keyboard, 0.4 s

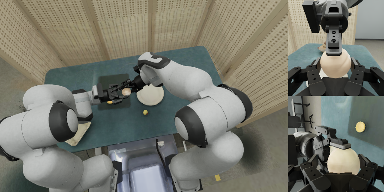R -134 847 434, -81 54 -24, 52 84 15, 80. L -130 853 433, 95 13 27, 27 0 -96, 56. Camera 1063, -1 90 43, 100 1 0

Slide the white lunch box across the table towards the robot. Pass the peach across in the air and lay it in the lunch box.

L> x40
